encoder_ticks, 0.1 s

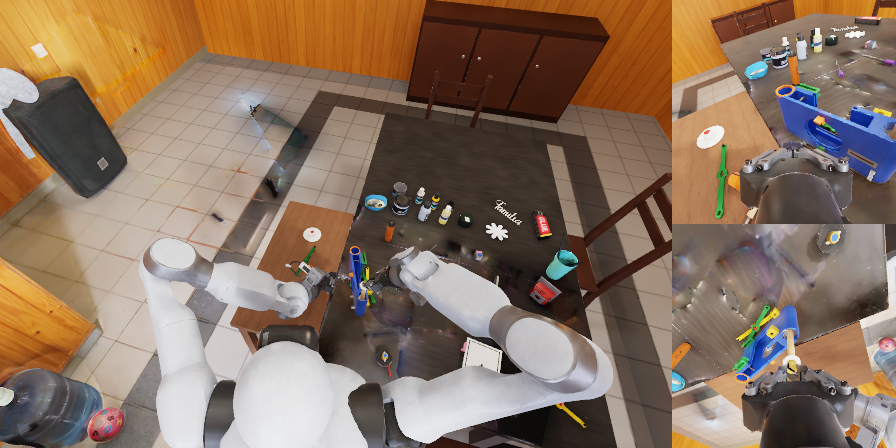R joints -68 -54 33 125 -66 23 17, 407 -178 214, 33 37 -87, -75 66 -1, 16. L joints -46 -66 98 -116 -111 0 -44, 514 -81 95, 65 -45 -60, -66 -73 -16, 0. Camera -119 -62 1162, 63 -1 -77, 1 -100 2
1278,1438,2419,3473,1296,2309,2245,16,1523,1298,3167,726,786,2049,1547,0

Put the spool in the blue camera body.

1260,1443,2416,3478,1291,2294,2230,0,1523,1298,3167,726,786,2049,1547,0
